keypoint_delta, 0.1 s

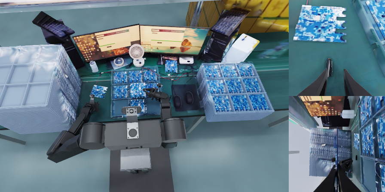R -10 1097 616, -90 0 44, 0 100 -1, 3. L -400 1200 545, 13 73 67, 99 -3 -17, 26. Camera 1250, -1 89 46, 100 1 0

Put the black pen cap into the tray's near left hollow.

R500500500500505500500496500 L486499501492504497502501497
